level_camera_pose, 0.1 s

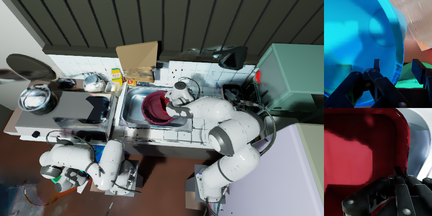R 107 1106 551, -1 100 2, 21 2 -98, 3. L -683 1602 126, 18 93 31, -50 36 -79, 56. Camera 1225, 0 89 46, 100 0 0
R527777388499600502521502402003 L329901281518593531450536421056

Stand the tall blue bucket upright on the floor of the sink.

R548772379500600505502505400000 L330910283520592533451539422056
